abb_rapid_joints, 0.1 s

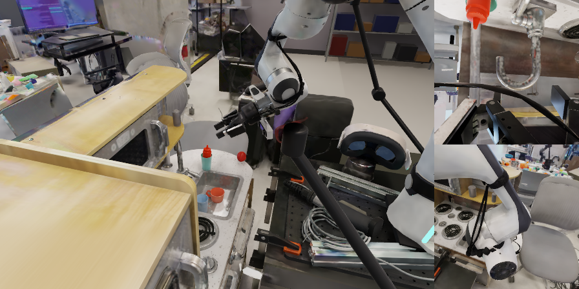R joints -15 41 -23 -118 111 115 -150, 592 -246 272, 79 38 -48, -44 90 0, 61. Camera 312 586 747, 28 -81 -52, -95 -32 0
MoveAbsJ [-15.1,41.5,-23.1,-117.9,111.1,114.8,-150.2], vmax, fine, tool0;
g_MoveTo 60.9;

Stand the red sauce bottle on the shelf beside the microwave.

MoveAbsJ [-22.8,56.8,-23.6,-102.2,106.7,106.8,-149.6], vmax, fine, tool0;
g_MoveTo 61.0;
